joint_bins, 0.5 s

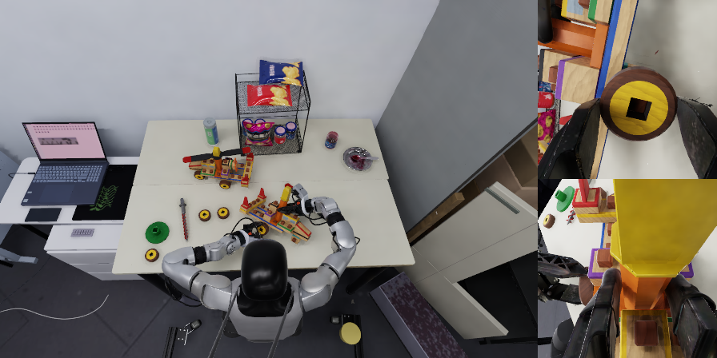R joints -73 -52 59 33 80 48 48, 354 -72 121, 16 83 -53, 64 -50 -58, 28. L joints -52 65 -74 -31 -6 20 -2, 281 17 81, 53 -70 -48, -65 2 -76, 51. Camera -157 8 1169, 53 -2 -85, -1 -100 2

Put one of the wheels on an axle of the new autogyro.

128 128 129 129 127 127 129 0 128 124 127 131 129 128 128 33
